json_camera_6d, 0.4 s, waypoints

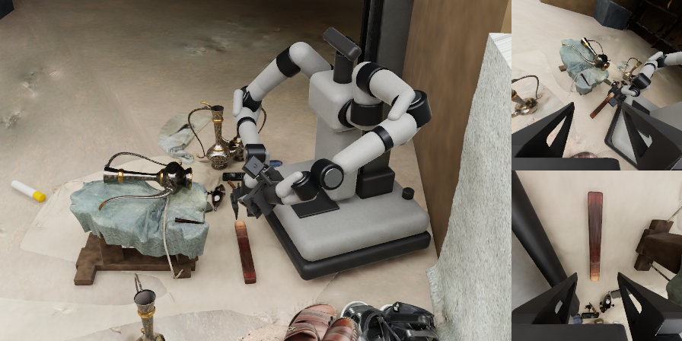R -30 152 1934, -9 84 53, -98 2 -20, 67. L -13 53 1504, -61 -2 80, 59 -69 43, 77. Camera 1393, 0 -83 -56
{"right": {"position": [-0.030, 0.152, 1.934], "rotation": [0.175, 0.539, -0.824, -0.981, 0.019, -0.195], "gripper": 0.067}, "left": {"position": [-0.013, 0.053, 1.504], "rotation": [-0.538, -0.726, -0.429, 0.586, -0.688, 0.428], "gripper": 0.077}}

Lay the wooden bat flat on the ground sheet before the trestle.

{"right": {"position": [-0.035, 0.143, 1.929], "rotation": [0.165, 0.551, -0.818, -0.981, 0.005, -0.194], "gripper": 0.068}, "left": {"position": [-0.013, 0.053, 1.504], "rotation": [-0.538, -0.727, -0.427, 0.587, -0.687, 0.428], "gripper": 0.078}}
